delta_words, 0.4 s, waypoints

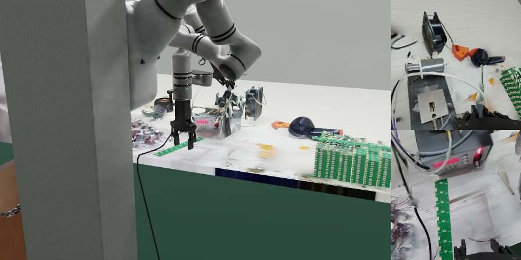R -38 441 1291, 1 100 0, 73 -1 -68, 54. L 115 297 1443, 49 87 2, 66 -36 -66, 13. Camera 487, 0 30 95, 100 0 0

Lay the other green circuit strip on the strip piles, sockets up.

R left 43 down 15 away 49 ccw 4 L right 0 close 13
